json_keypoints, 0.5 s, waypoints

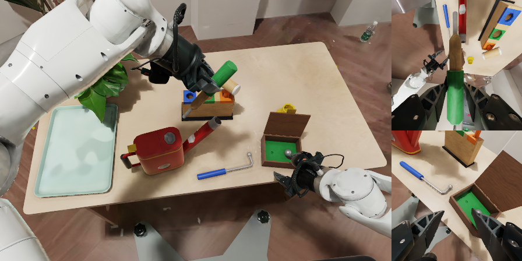R 352 -233 72, 57 30 -77, 65 -73 20, 57. L 467 -16 357, -3 -69 -72, 99 8 -12, 30. Camera 93 63 817, 48 -4 -88, -8 -100 0
{"right": {"points": [283.6, -268.8, 163.6, 326.9, -204.6, 64.1, 377.3, -261.2, 79.6]}, "left": {"points": [470.8, 66.5, 444.1, 491.6, -14.4, 354.4, 442.3, -18.4, 360.4]}}

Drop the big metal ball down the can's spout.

{"right": {"points": [304.5, -304.6, 176.9, 349.4, -239.6, 78.4, 383.1, -310.0, 78.3]}, "left": {"points": [471.1, 66.9, 444.4, 477.2, -15.2, 356.5, 457.5, -16.8, 358.9]}}
